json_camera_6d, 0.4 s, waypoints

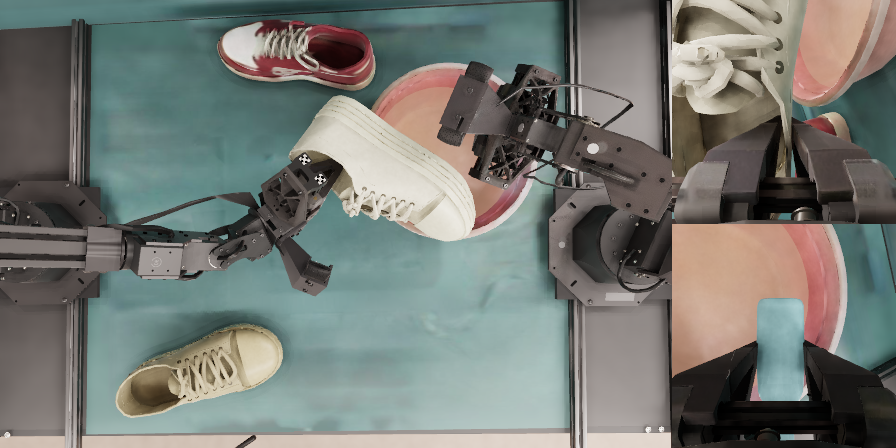R 214 -149 710, -17 -32 93, 35 -90 -25, 31. L 4 -79 682, 74 -54 39, -25 32 91, 3. Camera 854, 0 -3 -100
{"right": {"position": [0.214, -0.149, 0.710], "rotation": [-0.920, -0.287, -0.268, 0.354, -0.902, -0.249], "gripper": 0.031}, "left": {"position": [0.004, -0.079, 0.682], "rotation": [0.624, 0.775, -0.105, -0.247, 0.322, 0.914], "gripper": 0.003}}

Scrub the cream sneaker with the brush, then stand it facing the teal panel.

{"right": {"position": [0.231, -0.111, 0.674], "rotation": [-0.953, -0.123, -0.278, 0.246, -0.848, -0.470], "gripper": 0.000}, "left": {"position": [-0.012, -0.115, 0.677], "rotation": [0.619, 0.773, -0.135, -0.204, 0.324, 0.924], "gripper": 0.000}}
